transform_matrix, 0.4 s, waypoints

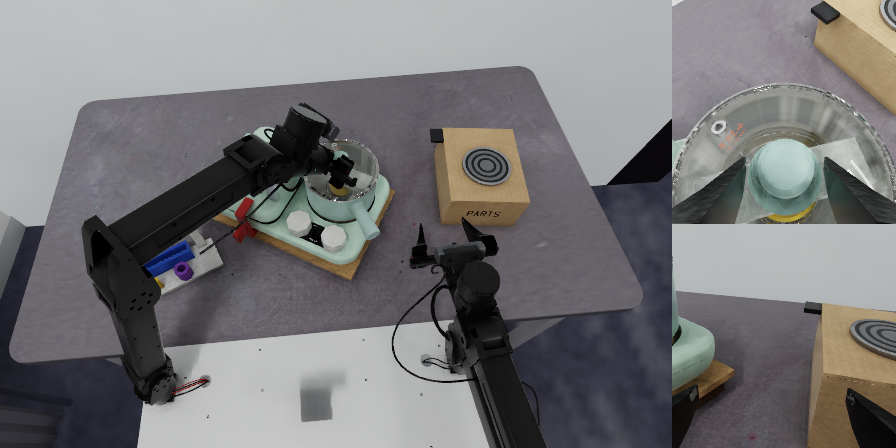R 243 -293 138, 99 3 -12, 4 -100 5, 88. L 370 -88 225, 52 -54 -67, -72 -69 0, 48. Camera -146 -44 865, 50 -3 -87, -9 -100 -1
right matrix: 0.118 0.039 0.992 0.243 0.054 -0.998 0.033 -0.293 0.992 0.050 -0.120 0.138; gripper: 0.088
left matrix: 0.458 -0.724 0.516 0.370 -0.482 -0.690 -0.540 -0.088 0.747 -0.002 -0.665 0.225; gripper: 0.048

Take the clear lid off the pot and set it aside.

left matrix: 0.453 -0.724 0.521 0.372 -0.475 -0.690 -0.546 -0.088 0.755 -0.001 -0.656 0.226; gripper: 0.015
